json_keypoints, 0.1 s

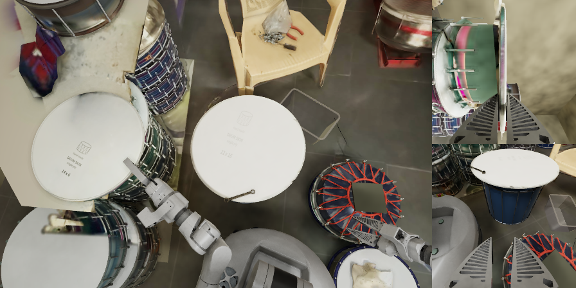R 461 -179 113, 14 60 -79, 98 -21 1, 42. L 319 628 410, 34 94 1, 0 -1 100, 15. Base. Camera 261 224 1204, 27 20 -94, 39 -92 -8
{"right": {"points": [443.8, -251.1, 207.8, 430.5, -172.8, 112.8, 490.6, -186.0, 113.5]}, "left": {"points": [278.6, 514.6, 409.0, 319.2, 627.3, 427.6, 319.2, 627.7, 393.0]}, "base": [0.0, 0.0, 0.000]}

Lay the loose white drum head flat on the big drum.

{"right": {"points": [443.8, -251.1, 207.7, 429.7, -172.7, 112.6, 491.2, -186.2, 113.2]}, "left": {"points": [279.5, 514.2, 408.9, 320.0, 627.1, 420.3, 320.0, 627.3, 400.3]}, "base": [0.1, 0.1, -0.001]}
